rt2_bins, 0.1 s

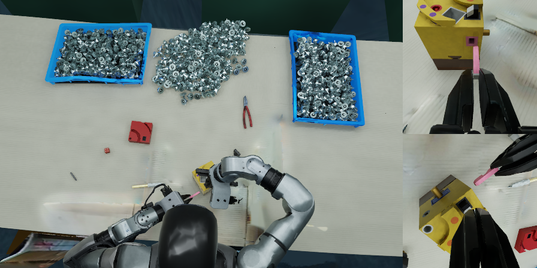R 221 -23 132, -13 33 -93, -2 94 34, 0. L 181 32 81, 50 -72 -49, -82 -57 0, 5. Camera 42 -8 1158, 31 1 -95, 7 -100 1

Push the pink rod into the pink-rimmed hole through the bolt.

0 128 128 126 128 128 128 255 128 128 128 128 128 128 255
